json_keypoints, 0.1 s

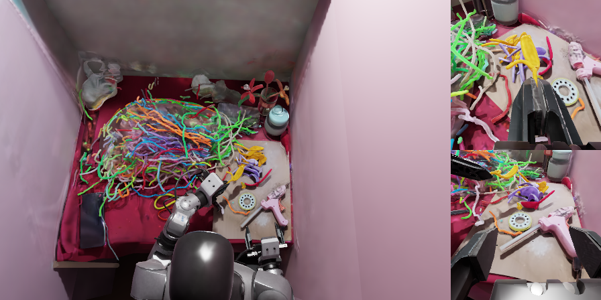R 160 -138 95, 92 18 -33, 19 -98 -1, 80. L 291 -23 96, 57 -67 -48, -73 -68 7, 3. Camera 42 -20 1108, 34 1 -94, 5 -100 1
{"right": {"points": [49.1, -160.4, 135.5, 150.4, -89.4, 95.7, 169.6, -187.4, 95.2]}, "left": {"points": [222.2, 57.1, 153.5, 282.2, -30.8, 96.9, 298.9, -15.4, 95.3]}}

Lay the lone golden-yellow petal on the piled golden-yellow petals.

{"left": {"points": [257.1, 17.9, 156.0, 316.0, -63.2, 89.3, 330.2, -49.3, 87.9]}}
